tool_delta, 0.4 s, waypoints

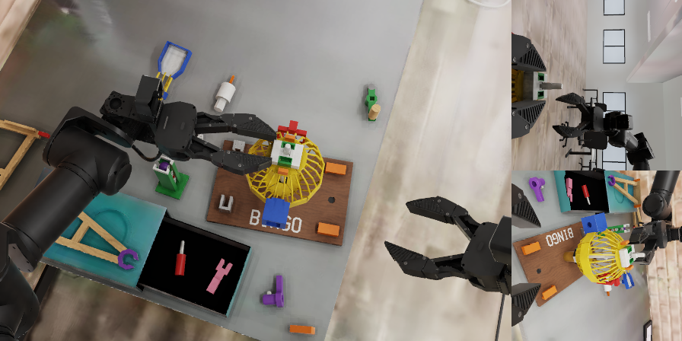R 229 832 199, -69 57 44, 53 0 84, 70. L 18 794 317, 98 0 -20, -20 1 -98, 37. Camera 1013, 0 94 33, 100 0 0

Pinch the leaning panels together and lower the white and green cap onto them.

R501500500500500500501 L552473443526500481489
